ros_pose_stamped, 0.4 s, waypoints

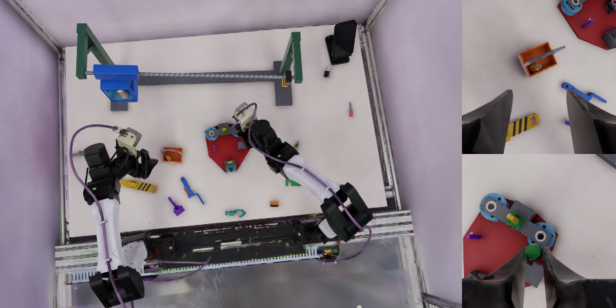R 362 -54 110, 65 49 -58, 58 -81 -3, 19. L 287 250 176, 56 -57 -60, -53 -80 26, 57. Camera 40 21 1391, 19 -3 -98, -10 -99 1
right_pose: {position: {x: 0.3619, y: -0.0540, z: 0.1097}, orientation: {x: -0.847, y: -0.266, z: -0.433, w: 0.154}}
right_gripper: {position: 0.0187}
left_pose: {position: {x: 0.2869, y: 0.2505, z: 0.1764}, orientation: {x: 0.872, y: -0.204, z: 0.376, w: 0.238}}
left_gripper: {position: 0.0569}

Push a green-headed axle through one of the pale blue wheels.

right_pose: {position: {x: 0.3814, y: -0.0477, z: 0.1105}, orientation: {x: -0.827, y: -0.246, z: -0.481, w: 0.157}}
right_gripper: {position: 0.0000}
left_pose: {position: {x: 0.2523, y: 0.2780, z: 0.1805}, orientation: {x: 0.895, y: -0.057, z: 0.350, w: 0.270}}
